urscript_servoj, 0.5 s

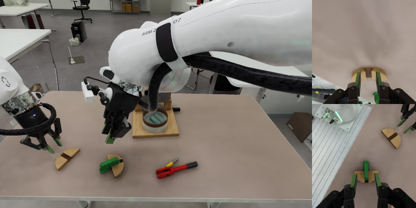R joints 81 3 -26 -120 36 130 -84, 281 133 164, -24 44 -87, 88 48 0, 34. L joints -2 -19 6 -156 -22 123 -42, 331 357 42, -18 -36 -92, 89 -46 0, 33. Camera -78 -1 563, 79 -2 -61, -1 -100 3
servoj([1.4058, 0.0492, -0.4508, -2.0859, 0.6340, 2.2756, -1.4639]) # right
rq_move(148) # right
servoj([-0.0349, -0.3393, 0.1061, -2.7227, -0.3833, 2.1499, -0.7314]) # left
rq_move(151) # left

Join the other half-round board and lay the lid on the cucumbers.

servoj([1.4041, 0.0927, -0.4475, -2.1085, 0.6935, 2.3163, -1.5242]) # right
rq_move(150) # left
